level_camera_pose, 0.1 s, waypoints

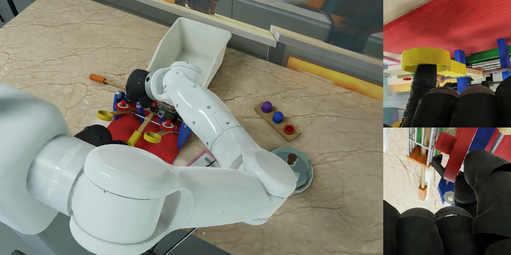R -136 837 688, -3 100 4, 67 5 -74, 0, tips -14 -138 187, -12 -149 181, -18 -125 116, -7 -127 104, 11 -118 94. L -217 916 558, 58 80 -13, 53 -25 81, 50, tips -24 122 213, -18 178 196, -20 130 109, -8 128 98, 9 125 91. Camera 964, 0 81 59, 100 0 0
R466709422497600504567505426000t500500500i500500500m500500500r500500500l500500500 L446729390558580487553475581050t500500500i500500500m500500500r500500500l500500500

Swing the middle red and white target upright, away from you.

R467709423497600504567505426000 L443714392558580486553475581053t502501500i501498500
